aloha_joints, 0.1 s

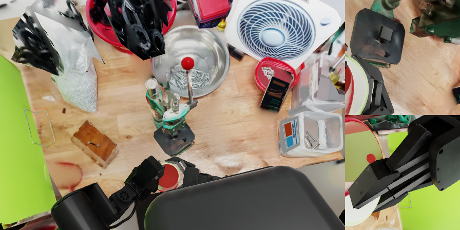R joints 29 -18 31 -95 9 -20 31, 173 71 137, 33 92 -21, 94 -34 0, 90. L joints 18 56 -37 -146 31 52 10, 201 79 172, 37 -52 -77, -82 -57 0, 13. Camera 164 40 950, 25 -5 -97, -21 -98 0
[0.317, 0.969, -0.652, -2.554, 0.544, 0.907, 0.177, 0.12, 0.512, -0.308, 0.546, -1.661, 0.164, -0.343, 0.535, 0.84]

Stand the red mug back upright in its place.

[0.317, 0.968, -0.652, -2.554, 0.543, 0.909, 0.177, 0.00, 0.512, -0.308, 0.546, -1.661, 0.165, -0.343, 0.535, 0.68]
